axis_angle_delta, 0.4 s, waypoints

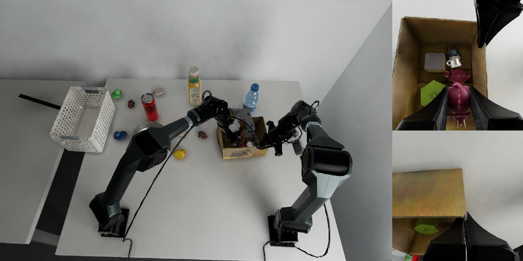R 287 -244 92, -7 42 -90, -99 -12 3, 3. L 319 -141 112, 3 -48 -87, -98 -16 6, 31. Camera -167 -8 939, 52 3 -85, 5 -100 -1

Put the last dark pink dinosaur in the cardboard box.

right position: -0.2 0.1 0.1; rotation: 0.43 0.87 0.24 0.6; gripper: 0.0
left position: -0.4 -0.4 -2.8; rotation: 0.07 0.05 -1.00 3.5; gripper: 0.0
